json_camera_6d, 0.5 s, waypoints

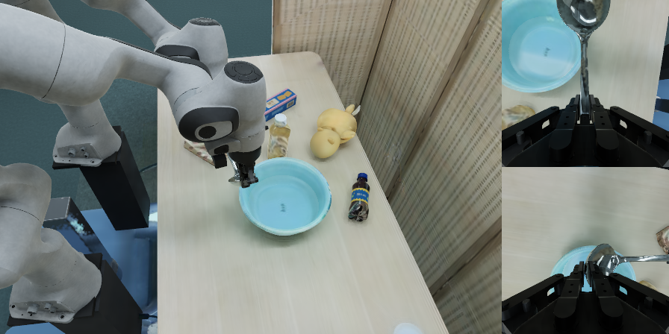R -15 32 915, -1 62 78, -32 -74 59, 8. L -72 -67 1038, 11 82 57, -94 27 -22, 12. Camera 962, 0 -62 -78
{"right": {"position": [-0.015, 0.032, 0.915], "rotation": [-0.947, 0.248, -0.202, -0.320, -0.745, 0.586], "gripper": 0.008}, "left": {"position": [-0.072, -0.067, 1.038], "rotation": [0.330, 0.507, -0.796, -0.938, 0.272, -0.215], "gripper": 0.012}}

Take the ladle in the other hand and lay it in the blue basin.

{"right": {"position": [-0.015, 0.032, 0.915], "rotation": [-0.947, 0.248, -0.204, -0.321, -0.743, 0.587], "gripper": 0.030}, "left": {"position": [-0.072, -0.067, 1.037], "rotation": [0.323, 0.511, -0.796, -0.941, 0.262, -0.214], "gripper": 0.000}}
